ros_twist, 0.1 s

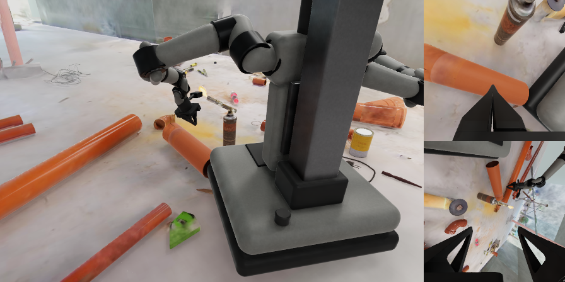R 314 -230 381, 24 80 -55, -2 57 82, 89. L 390 261 194, 14 -40 -90, -70 -68 19, 0. Camera -735 398 739, 86 -16 -49, -19 -98 -1

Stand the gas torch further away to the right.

right_twist: {linear: {x: 0.040, y: 0.051, z: -0.105}, angular: {x: 0.80, y: 0.64, z: 0.04}}
right_gripper: {position: 0.089}
left_twist: {linear: {x: 0.002, y: 0.147, z: -0.075}, angular: {x: -0.65, y: -0.30, z: 0.78}}
left_gripper: {position: 0.000}
